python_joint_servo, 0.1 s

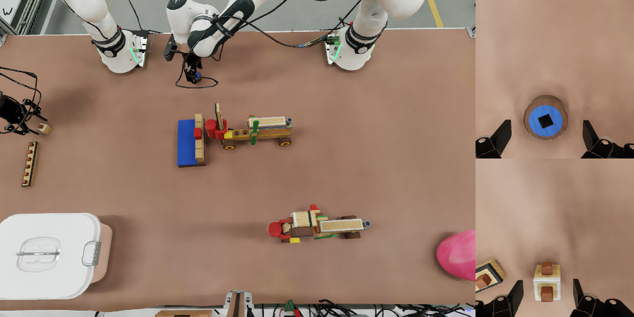R joints -53 17 8 -139 21 146 44, 344 -815 34, 6 25 -97, -96 29 1, 63. L joints -68 51 -20 -85 22 131 8, 85 -175 20, 1 2 -100, -97 24 -1, 84. Camera 830 28 933, -35 -2 -94, 0 100 -2
right.servo_j([-0.919, 0.292, 0.140, -2.430, 0.370, 2.556, 0.770])
right.gripper.move(0.063)
left.servo_j([-1.191, 0.886, -0.341, -1.490, 0.383, 2.286, 0.141])
left.gripper.move(0.084)

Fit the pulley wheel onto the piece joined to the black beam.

right.servo_j([-0.914, 0.298, 0.143, -2.441, 0.401, 2.580, 0.745])
right.gripper.move(0.064)
left.servo_j([-1.200, 0.909, -0.334, -1.470, 0.387, 2.306, 0.126])
